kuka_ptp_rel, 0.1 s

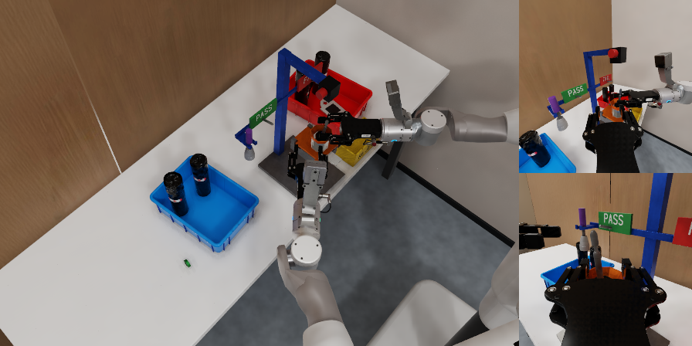R joints 34 40 -55 -88 50 -12 6, 562 -45 235, 73 68 1, 68 -73 0, 42. L joints -44 49 67 -91 -61 -15 -12, 535 50 264, 63 -78 0, -78 -63 1, 48. Camera 168 610 1183, 37 -40 -84, -73 -68 0

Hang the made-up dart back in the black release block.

R: PTP_REL {A1 0.02, A2 -0.02, A3 0.00, A4 0.07, A5 0.02, A6 -0.01, A7 0.05}
L: GRIP(48.4)
